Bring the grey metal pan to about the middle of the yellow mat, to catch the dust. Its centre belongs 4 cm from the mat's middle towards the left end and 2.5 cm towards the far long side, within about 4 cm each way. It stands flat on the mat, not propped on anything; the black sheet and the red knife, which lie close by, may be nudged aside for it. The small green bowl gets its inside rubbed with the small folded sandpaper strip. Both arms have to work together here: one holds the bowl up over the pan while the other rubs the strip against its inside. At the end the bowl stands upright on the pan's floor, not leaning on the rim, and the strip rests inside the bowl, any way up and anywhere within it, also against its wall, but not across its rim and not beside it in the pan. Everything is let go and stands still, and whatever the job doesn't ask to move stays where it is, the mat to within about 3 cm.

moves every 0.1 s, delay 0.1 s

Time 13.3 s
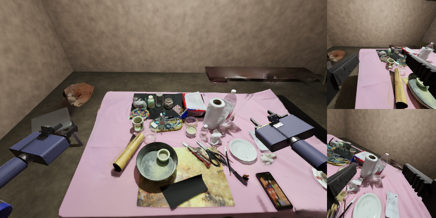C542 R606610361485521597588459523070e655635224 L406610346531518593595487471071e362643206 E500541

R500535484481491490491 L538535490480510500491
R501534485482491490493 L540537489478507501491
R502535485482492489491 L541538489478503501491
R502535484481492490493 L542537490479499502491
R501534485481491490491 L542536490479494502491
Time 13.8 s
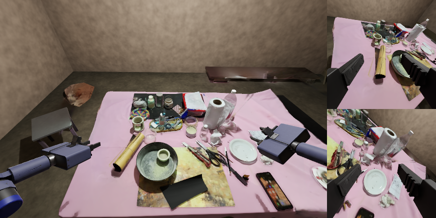C542 R606631353478557579574457552056e674616231 L428631340542553574590472468056e359642224 E500541

R501533485482491490493 L540535490479491501491
R501533485482492490492 L538532490481488500491
R501533485481492490495 L536530491483485501491
R501533485481492490500 L533528491484484500492
R501533485482492490500 L531526492484482498495
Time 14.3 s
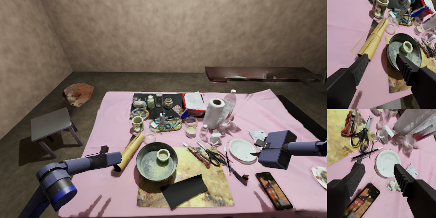C542 R608652343483588545553470579045e674610245 L449652334525580555594466505040e388648239 E500541

R500532485482492491500 L528524493486481497500
R500533485481492491500 L527523493487481497500
R500533485482491491500 L525522493488481497500
R500533486483492491500 L525521493489481496500
R499531489486494493500 L519521497491485496500
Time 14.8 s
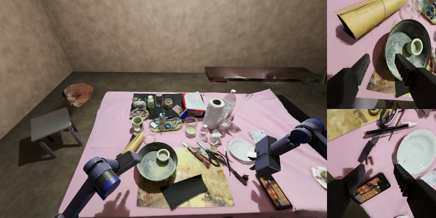C542 R609669335494599514537490592044e665615257 L462664331514590542583466544038e409648241 E500541

R498528492490496495500 L515522500494489497500
R499520496495498497500 L509517502497494499500
R499512499 L504511503
R500506500 L501506502
hold
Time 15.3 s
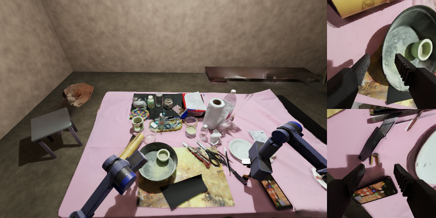C542 R609680332501600501532499595044e658619262 L467673332512592537575468557038e418647240 E500541

hold
hold
R500503498499498500495 L502503498
R500506495499496500495 L504507497499499500500
R499512493499495500491 L506513497499499500495
R499516493499494500491 L507517497500500499495
